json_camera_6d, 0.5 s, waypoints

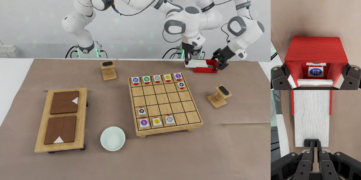R 332 -189 1130, 16 60 78, -2 80 -60, 8. L 513 -162 1173, -44 52 73, -1 81 -58, 81. Camera 873, 2 -59 -81
{"right": {"position": [0.332, -0.189, 1.130], "rotation": [0.986, -0.080, -0.144, -0.024, 0.797, -0.604], "gripper": 0.008}, "left": {"position": [0.513, -0.162, 1.173], "rotation": [0.896, 0.264, 0.357, -0.007, 0.812, -0.584], "gripper": 0.081}}

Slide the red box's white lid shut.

{"right": {"position": [0.373, -0.186, 1.146], "rotation": [0.987, -0.070, -0.141, -0.027, 0.809, -0.587], "gripper": 0.008}, "left": {"position": [0.513, -0.162, 1.173], "rotation": [0.896, 0.264, 0.357, -0.007, 0.812, -0.584], "gripper": 0.041}}
